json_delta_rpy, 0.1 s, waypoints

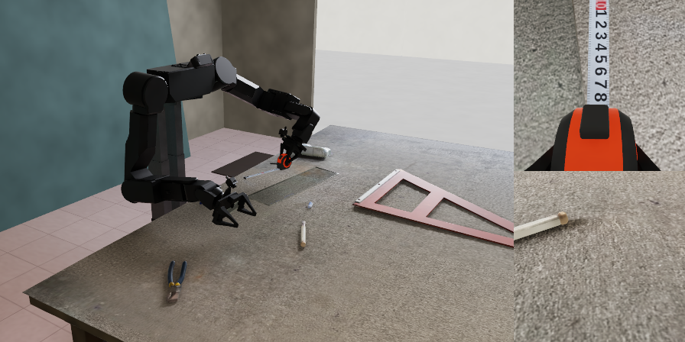R 444 -229 69, 93 0 -36, 0 -100 0, 100. L 283 292 89, -19 -63 -75, -96 29 0, 34. Camera 1326 -1475 791, -52 78 -34, 83 56 0

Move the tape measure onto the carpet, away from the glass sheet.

{"right": {"position": {"x": -0.2, "y": 3.0, "z": 0.6}, "grip": 0.99}, "left": {"position": {"x": -23.7, "y": 31.8, "z": -11.5}, "rotation": {"roll": 0.6, "pitch": -0.2, "yaw": 2.8}, "grip": 0.00}}
